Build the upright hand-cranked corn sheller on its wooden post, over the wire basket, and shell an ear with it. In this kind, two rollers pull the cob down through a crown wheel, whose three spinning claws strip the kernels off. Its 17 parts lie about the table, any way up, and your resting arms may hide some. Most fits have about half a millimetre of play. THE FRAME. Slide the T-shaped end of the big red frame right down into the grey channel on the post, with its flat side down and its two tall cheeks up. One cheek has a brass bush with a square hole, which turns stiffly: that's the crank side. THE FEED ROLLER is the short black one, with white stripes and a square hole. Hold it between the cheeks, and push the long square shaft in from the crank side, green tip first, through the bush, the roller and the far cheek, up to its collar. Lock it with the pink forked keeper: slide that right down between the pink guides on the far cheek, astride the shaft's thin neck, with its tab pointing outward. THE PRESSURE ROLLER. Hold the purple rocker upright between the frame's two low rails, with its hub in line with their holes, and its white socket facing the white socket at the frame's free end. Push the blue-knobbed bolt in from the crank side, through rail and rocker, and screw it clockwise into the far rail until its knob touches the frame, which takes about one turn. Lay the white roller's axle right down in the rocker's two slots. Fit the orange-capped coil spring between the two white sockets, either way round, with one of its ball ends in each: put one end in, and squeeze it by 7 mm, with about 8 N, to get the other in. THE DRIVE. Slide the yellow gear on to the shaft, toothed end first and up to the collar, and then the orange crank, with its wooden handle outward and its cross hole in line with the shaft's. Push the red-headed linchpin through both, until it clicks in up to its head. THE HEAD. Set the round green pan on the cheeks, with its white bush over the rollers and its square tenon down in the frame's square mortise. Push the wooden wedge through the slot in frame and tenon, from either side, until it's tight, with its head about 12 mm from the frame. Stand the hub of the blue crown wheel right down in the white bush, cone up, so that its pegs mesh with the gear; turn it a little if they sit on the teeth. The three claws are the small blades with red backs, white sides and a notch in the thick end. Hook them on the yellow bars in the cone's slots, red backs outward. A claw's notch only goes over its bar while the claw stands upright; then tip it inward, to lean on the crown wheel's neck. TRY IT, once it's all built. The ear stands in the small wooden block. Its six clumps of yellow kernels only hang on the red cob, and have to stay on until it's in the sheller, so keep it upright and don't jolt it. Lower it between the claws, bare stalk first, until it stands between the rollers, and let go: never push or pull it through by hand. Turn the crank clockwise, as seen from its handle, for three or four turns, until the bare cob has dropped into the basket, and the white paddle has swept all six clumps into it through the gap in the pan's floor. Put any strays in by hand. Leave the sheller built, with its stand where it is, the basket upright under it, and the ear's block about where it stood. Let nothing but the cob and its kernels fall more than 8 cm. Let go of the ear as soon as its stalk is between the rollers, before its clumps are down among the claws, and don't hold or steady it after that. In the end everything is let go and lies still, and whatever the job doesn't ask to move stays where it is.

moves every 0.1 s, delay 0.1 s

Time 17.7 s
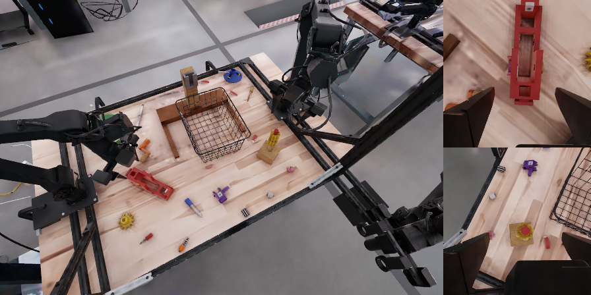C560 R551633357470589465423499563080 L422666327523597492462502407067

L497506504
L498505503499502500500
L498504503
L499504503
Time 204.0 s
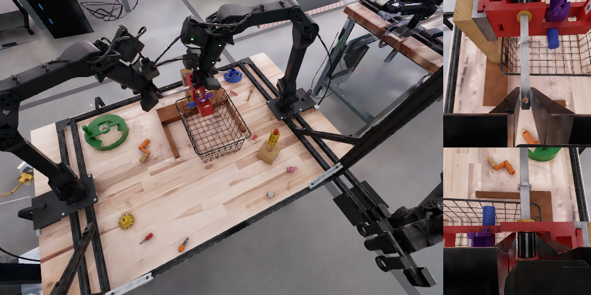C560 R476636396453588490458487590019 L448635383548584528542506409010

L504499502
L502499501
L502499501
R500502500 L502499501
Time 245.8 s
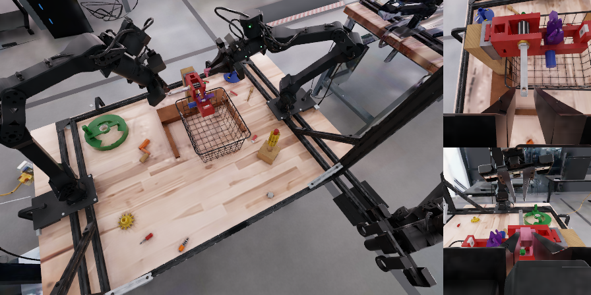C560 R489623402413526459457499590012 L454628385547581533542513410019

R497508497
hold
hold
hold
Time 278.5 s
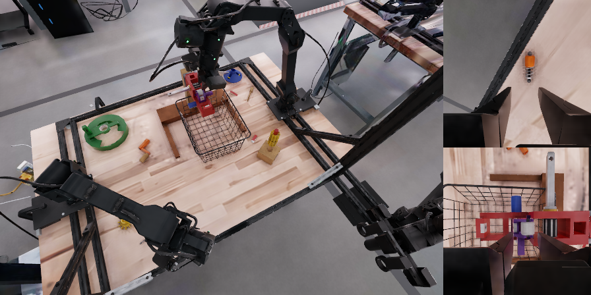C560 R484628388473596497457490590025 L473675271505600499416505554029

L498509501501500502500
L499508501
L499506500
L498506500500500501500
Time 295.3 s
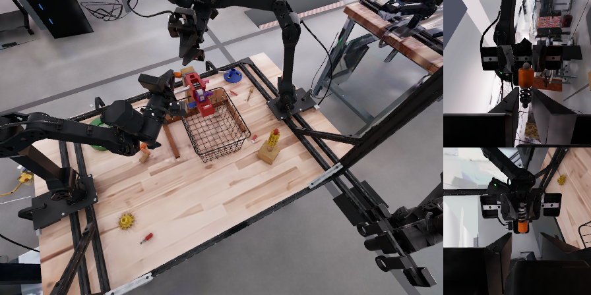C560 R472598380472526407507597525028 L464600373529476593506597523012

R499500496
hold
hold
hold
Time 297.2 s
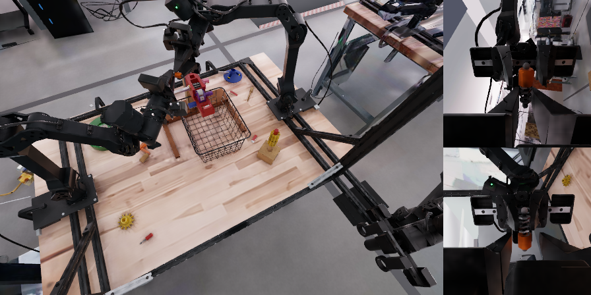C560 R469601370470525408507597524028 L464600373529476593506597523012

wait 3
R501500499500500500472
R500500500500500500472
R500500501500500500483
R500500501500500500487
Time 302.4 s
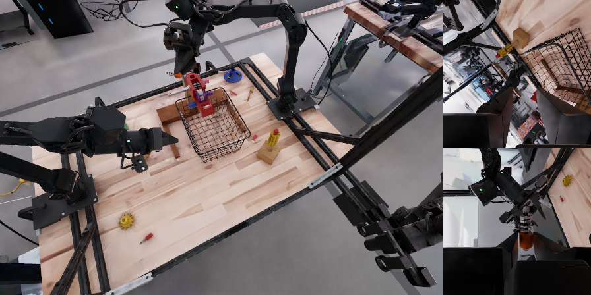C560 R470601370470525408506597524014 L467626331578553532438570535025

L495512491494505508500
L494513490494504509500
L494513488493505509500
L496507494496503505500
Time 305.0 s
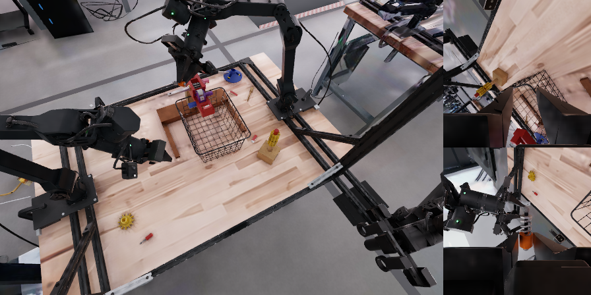C560 R471608369471547417547583531014 L461636323564576508426559531025

R504510501504504491490
R506511501505504489490
R506512502505504488490
R507511502504504490490
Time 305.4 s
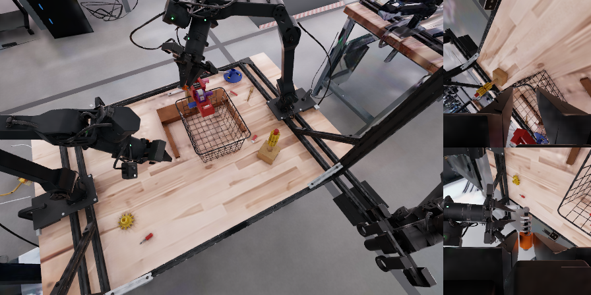C560 R473613370474559423563571533015 L461636323564576508426559531025

R507512502504504490490
R508514503505505489490
R506508502504503493490
R505509502503503494490
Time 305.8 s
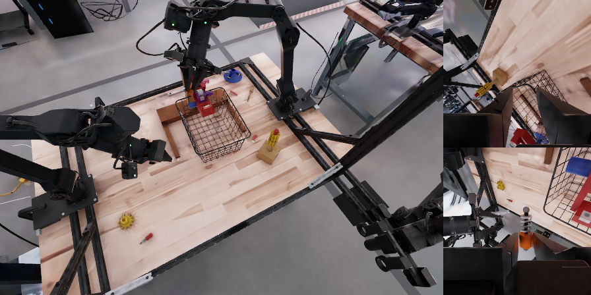C560 R476618371479567429574559533014 L461636323564576508426559531025

R506511502504503493490
R508513503505504491490
R507510503504504492490
R507510503504503492490
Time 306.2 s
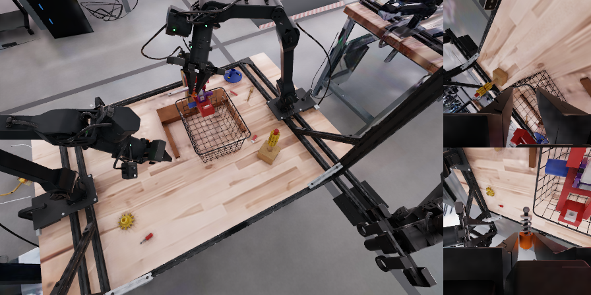C560 R479621372482572433579551534015 L461636323564576508426559531025

R508511504505503492490
R508511504505503492490
R507510503504503493490
R505507502503502495490
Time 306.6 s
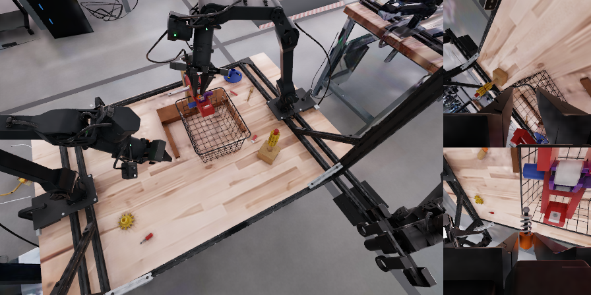C560 R482626373488579439586539533015 L461636323564576508426559531025

R505506502503502496490
R505506503503502496490
R506507503503502495490
R506505502503502496490
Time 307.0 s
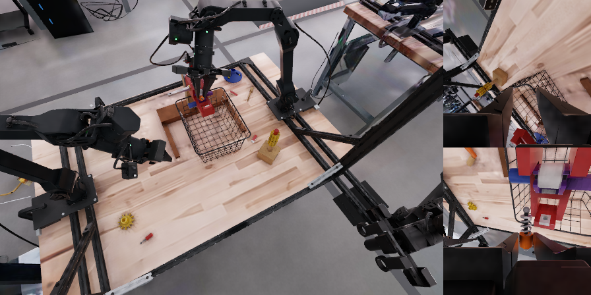C560 R484628374490581443589533532015 L461636323564576508426559531025

R505504502503501497490
R505504502502501497490
R504503502502501497490
R503504502502501497490
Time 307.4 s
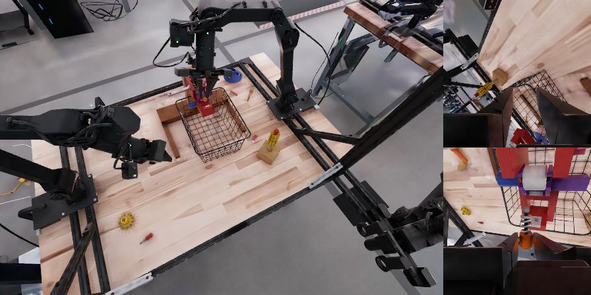C560 R486630375493584446591527532015 L461636323564576508426559531025

R502504500
R501504501
R501505500500501499490
R501505500
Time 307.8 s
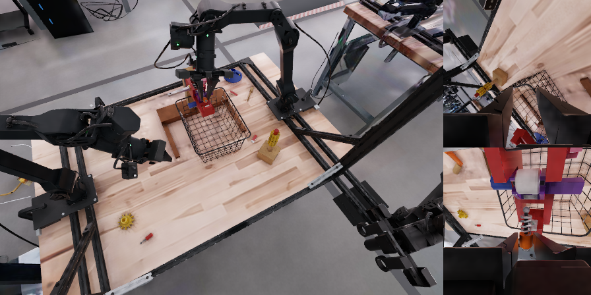C560 R487632375495585448592524531015 L461636323564576508426559531025

R501505500
R501505501
R501505500501500499490
R501505501
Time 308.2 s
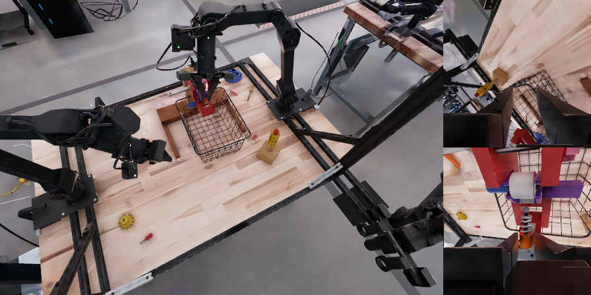C560 R487634376495585448592524530015 L461636323564576508426559531025

R500503501
hold
hold
hold
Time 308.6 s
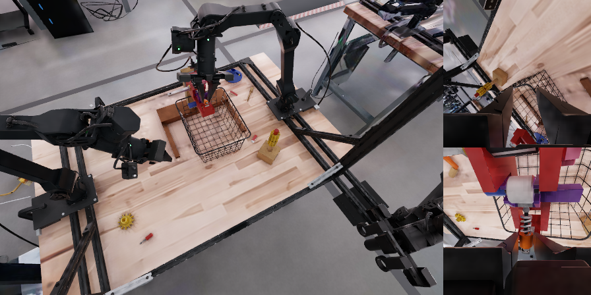C560 R487635376496586449592523530015 L461636323564576508426559531025

hold
hold
R499500501499500500490
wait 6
R500500500
R500501499
hold
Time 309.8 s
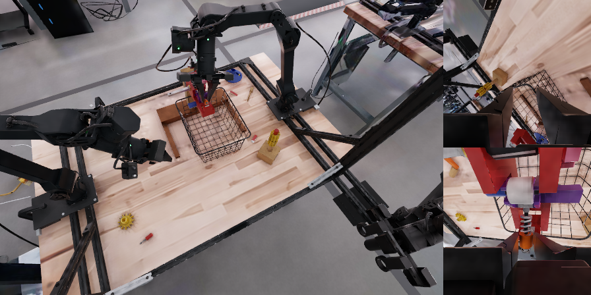C560 R487635376496585448593523530015 L461636323564576508426559531025

hold
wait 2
R500502502502499501490
R499502504503500502490
R498503504504500502490
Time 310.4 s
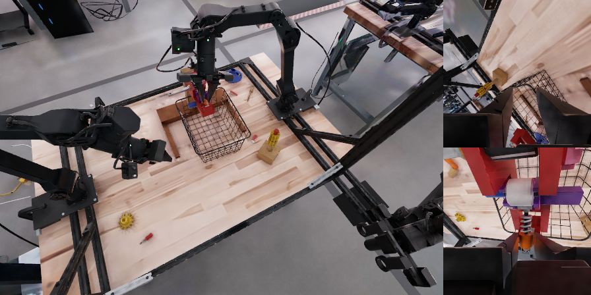C560 R487635376496586448592523530015 L461636323564576508426559531025

R498502503503500502490
R498502503
R498502504502500501490
R498502505
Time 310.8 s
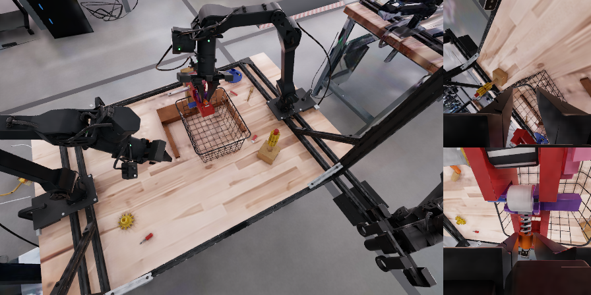C560 R487636377494587452592524532015 L461636323564576508426559531025

R498503504
R497503505502500501490
R497503506
R497504506
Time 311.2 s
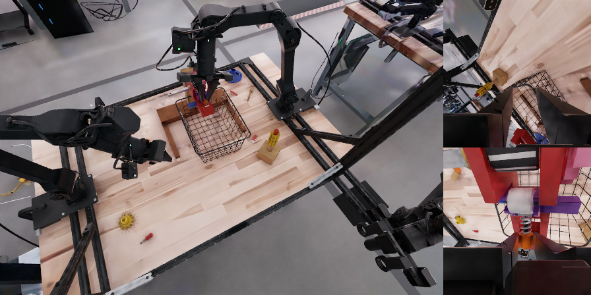C560 R486636378494587451591525533015 L461636323564576508426559531025

R496504507502501501490
R497503506
R498501504
R498501503
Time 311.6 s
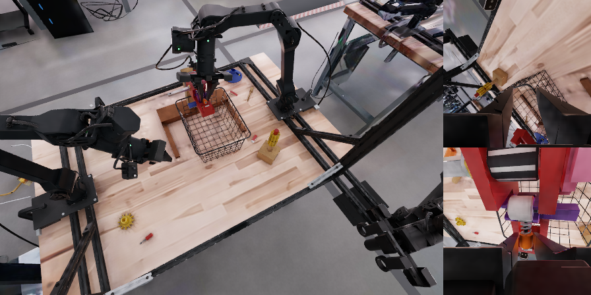C560 R486637379493588452591525533015 L461636323564576508426559531025

R498501503
R498501503
R498501503
R498502503
R498502503
R498502503
R499501503
R498501503
R498502503
R498502503
R499501503
R498502503
R498502503
R499501503
R498501503
R498502503507501502490
R498504503513502505490
R498504503515502506490
R498504503515503506490
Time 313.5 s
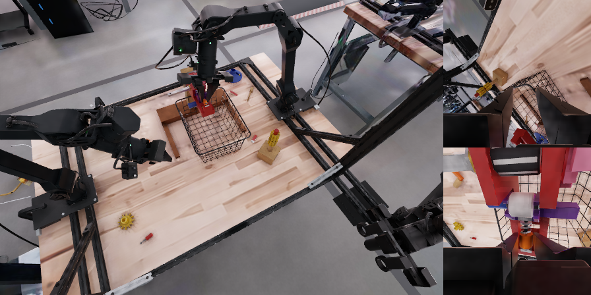C560 R486638378490592461590525536015 L461636323564576508426559531025

R498504503515502507490
R498504504515501507490
R498504504515502507490
R498504504515502507490
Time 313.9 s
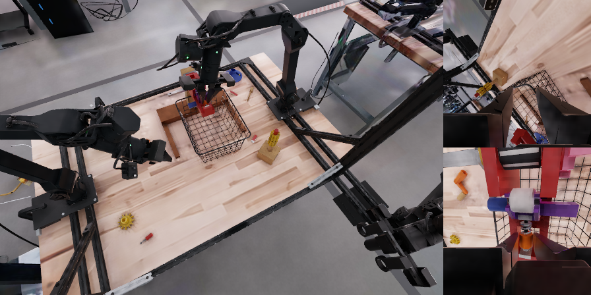C560 R486639378481596480587526541015 L461636323564576508426559531025

R498503504510502504490
R498501505504501501490
R497499504
R498500503
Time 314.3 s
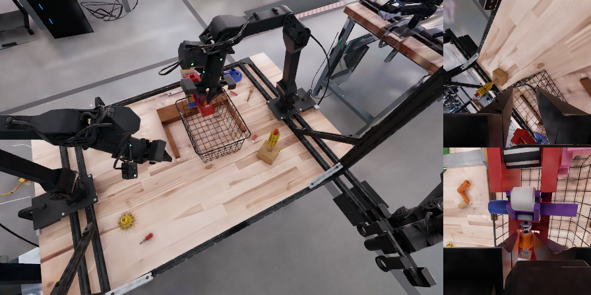C560 R486640379476596490587526543015 L461636323564576508426559531025

R498500503
R498501503
R499501503
R499501503
R498501504
R498501503
R498501503
R498501503
R498501503
R498501504
R499500502
R500501500
R500501499
hold
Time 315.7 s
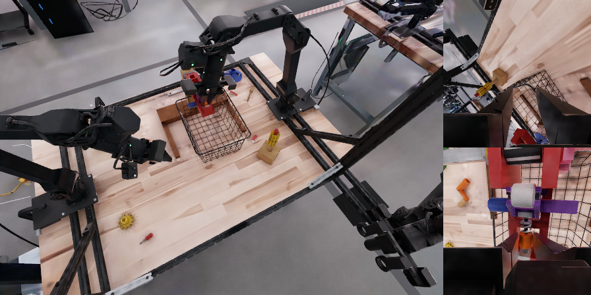C560 R486640378476597489586526543015 L461636323564576508426559531025

R500501500
R500501499
R501501498500501501490
hold
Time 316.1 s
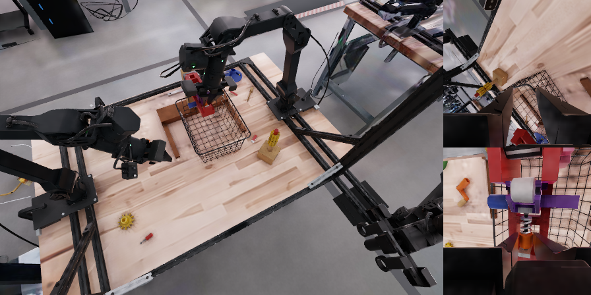C560 R487640377476596490586526543014 L461636323564576508426559531025

hold
hold
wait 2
R499501501500500500514
R499500501500500500506
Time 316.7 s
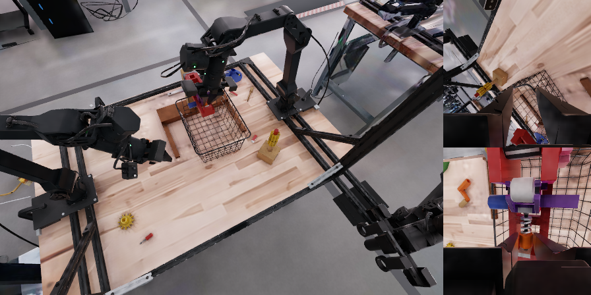C560 R487640377475596490586527542014 L461636323564576508426559531025

hold
R500499498
hold
hold
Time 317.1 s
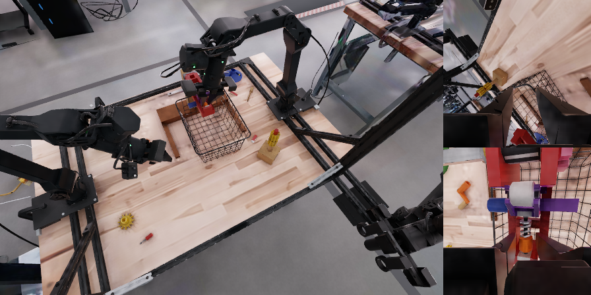C560 R486640378475596491587527542020 L461636323564576508426559531025

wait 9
R502492501
R507477502
R509473502
R505485501
R501497500
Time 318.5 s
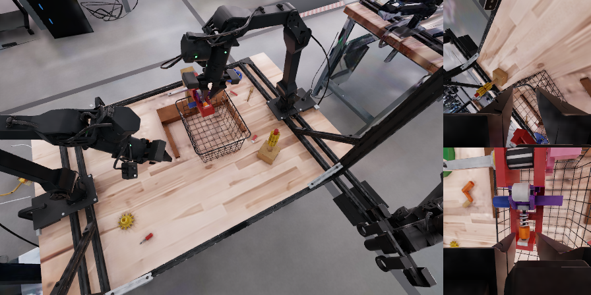C560 R488633378475596491587527542020 L461636323564576508426559531025

hold
hold
hold
hold
L494513493498504506540
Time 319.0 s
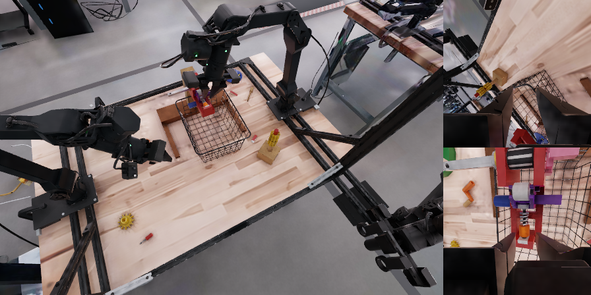C560 R488632378475596491587527542020 L461636323564576508426559531025

L490525485496508513540
L492520488497506510537
L491519487497506510518
L487523485496507512507
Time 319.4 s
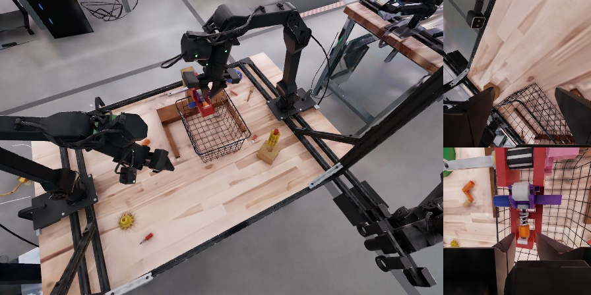C560 R488632378475596491587527542020 L459643318555584501422551535070

L482528480494509516500
L481527480494509516500
L479526481494509516500
L478525481494509516500
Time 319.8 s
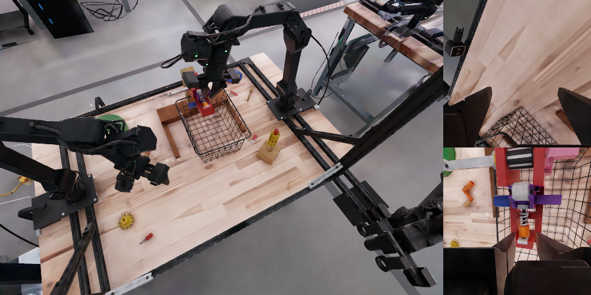C560 R488632378475596491587527542020 L452653311536593489417538540073

L477526481493509516500
L477526482493508515500
L485516488496505509500
L483515489496504510500
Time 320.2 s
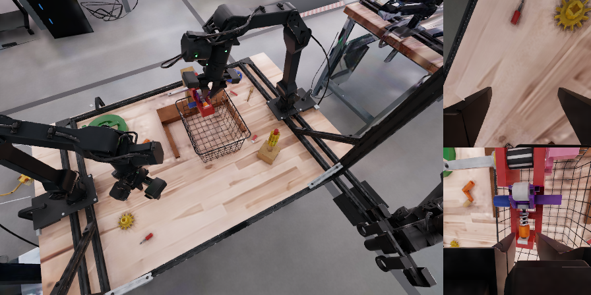C560 R488632378475596491587527542020 L444662305517596478415525546073

L479519486494506513500
L484515489495504510500
L482515489495504510500
L477518487494505512500
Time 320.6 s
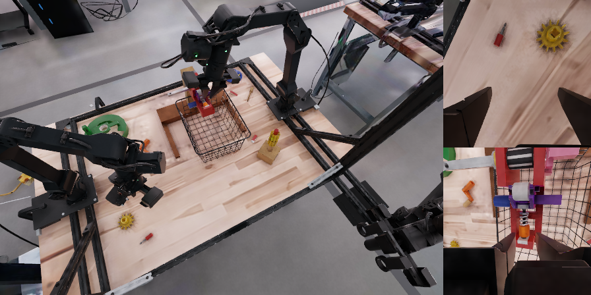C560 R488632378475596491587527542020 L437669300500596471415516551073

L480515489495504511500
L483511491496503509500
L482511491495503509500
L480511490495503510500
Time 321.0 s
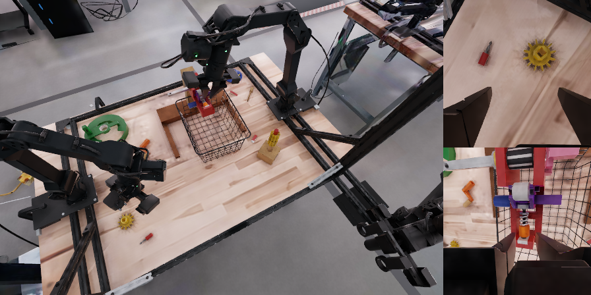C560 R488632378475596491587527542020 L429675295486593465416508554073

L487507494497502506500
L491506495498502504500
L491507495498501504500
L492507495498501503500
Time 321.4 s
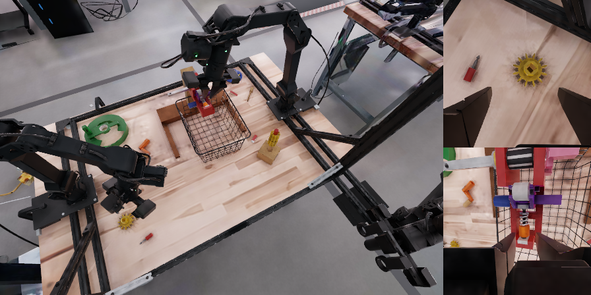C560 R488632378475596491587527542020 L425677293478590462417503556073

L494506496499501502500
L495505497499501502500
L496504497
L496503497499500502500
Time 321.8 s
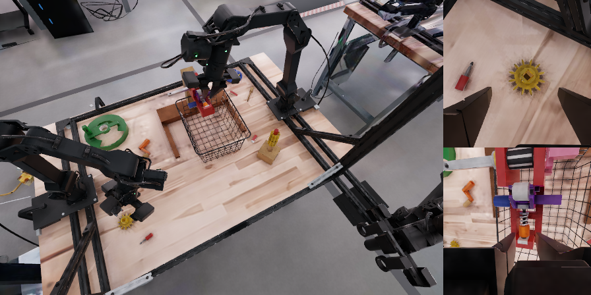C560 R488632378475596491587527542020 L422680291474588460418501557073

L496503497
L496503498
L497503499499501501500
hold
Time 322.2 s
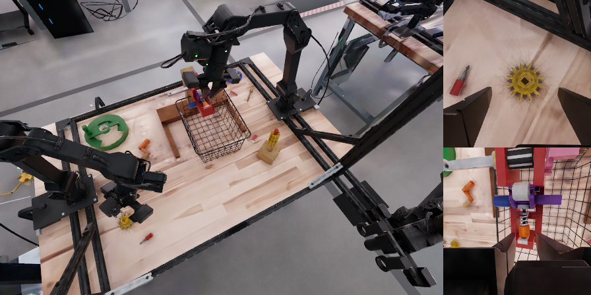C560 R488632378475596491587527542020 L421681290472587460418501557073

hold
hold
hold
L498507496
L494521489
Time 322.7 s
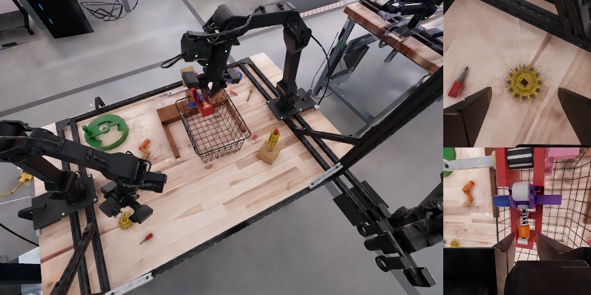C560 R488632378475596491587527542020 L420682290472587459418500558073

L491525488
L495514494
L498503499
hold
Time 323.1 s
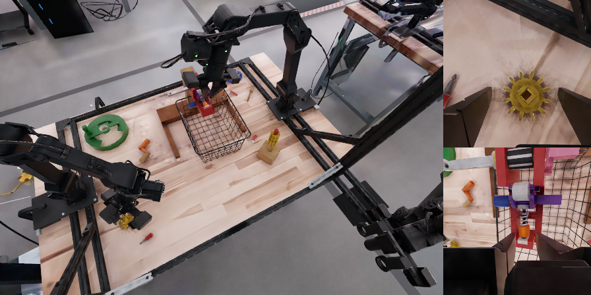C560 R488632378475596491587527542020 L418688287472587459418500558073

hold
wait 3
L500500499500499500460
L499500500500499500460
L499500500500500500460
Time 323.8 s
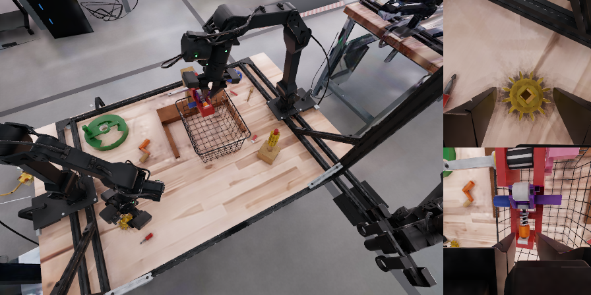C560 R488632378475596491587527542020 L418688287472587459418501557054

L500501500500500500460
L500500500500500500460
L501500501500500500460
hold
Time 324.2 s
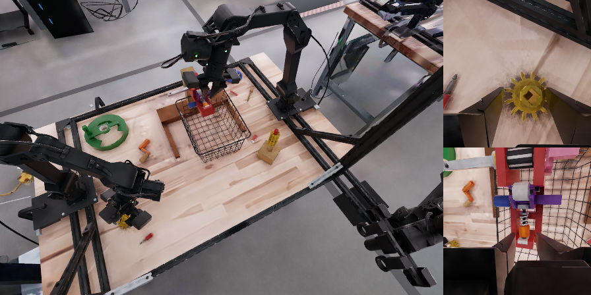C560 R488632378475596491587527542020 L418688287472587459418501557046

hold
hold
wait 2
L500500500501500500529
L500500500500499500529
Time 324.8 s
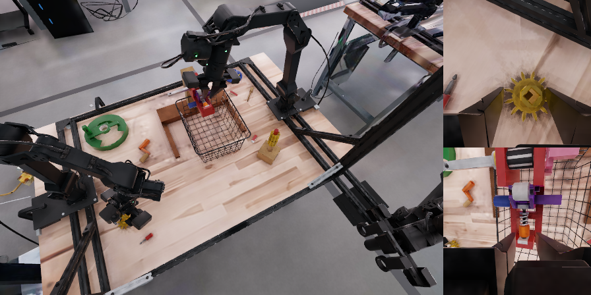C560 R488632378475596491587527542020 L418688287472587459418501557047

L499500500500499500525
L500499500500500500507
hold
hold
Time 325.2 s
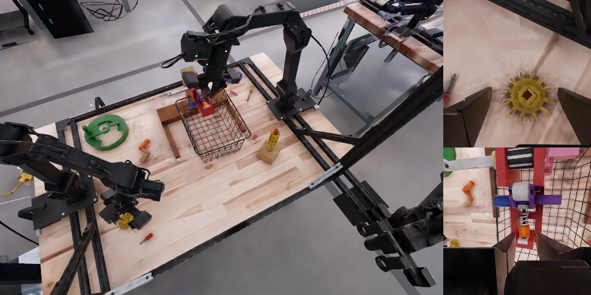C560 R488632378475596491587527542020 L418688287472587459418500557073

hold
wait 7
L503493503
L505487506
L506482508
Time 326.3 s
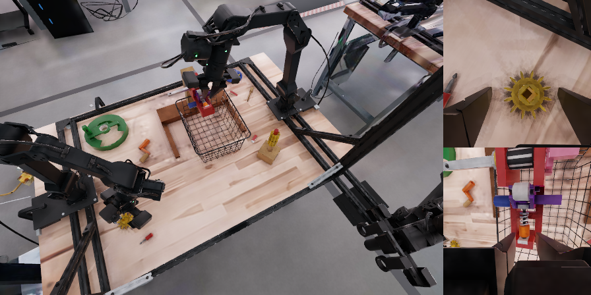C560 R488632378475596491587527542020 L418687288471587459418500557073

L506482508
L503489505
L502496502
hold
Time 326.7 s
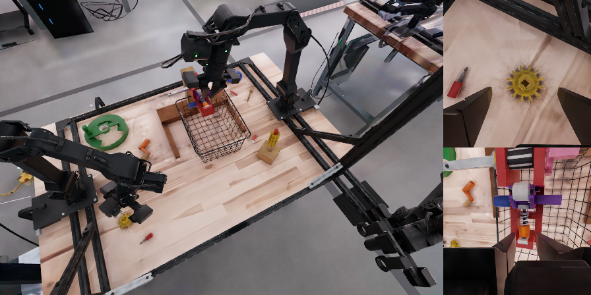C560 R488632378475596491587527542020 L420681290471587459418500557073

hold
hold
L497506498500499500500
L496510496500498499500
L495509496
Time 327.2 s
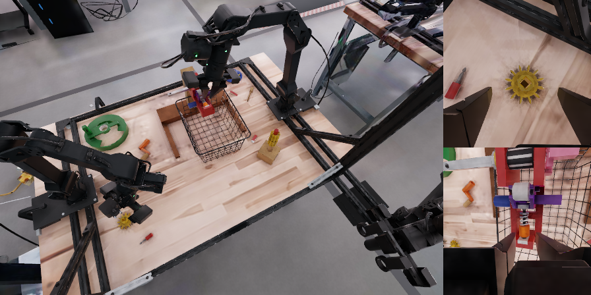C560 R488632378475596491587527542020 L420682290471587459418500557073

L496507496
L496507497499499500500
L498506497
L499504498
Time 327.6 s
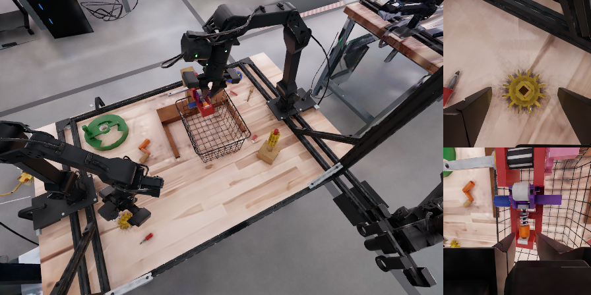C560 R488632378475596491587527542020 L418685288473587459417501556073

L498503498
L498504498
L498505497
L499504497
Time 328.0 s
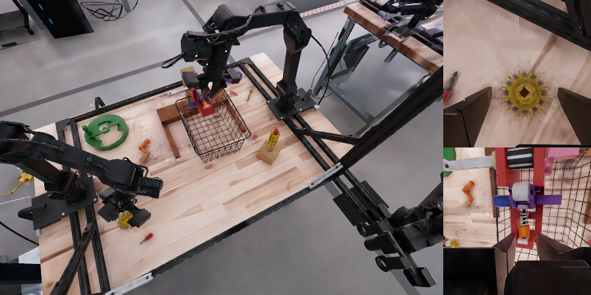C560 R488632378475596491587527542020 L418687288473587458417501556073

L498503499
hold
hold
hold
